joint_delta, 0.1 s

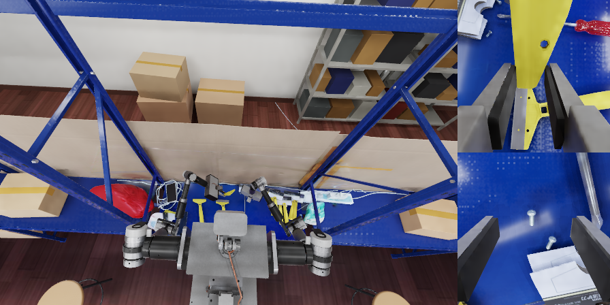R joints 125 -86 -123 -89 18 114 -122, 408 -166 41, 8 -5 -100, 41 91 -1, 42. L joints 61 92 101 91 -47 -107 -127, 386 36 160, -6 -66 -75, -99 -4 12, 16. Camera -87 15 1464, 53 0 -85, 4 -100 2

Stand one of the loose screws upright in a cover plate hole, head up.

R500500500500500500500501 L495502508494512497500495
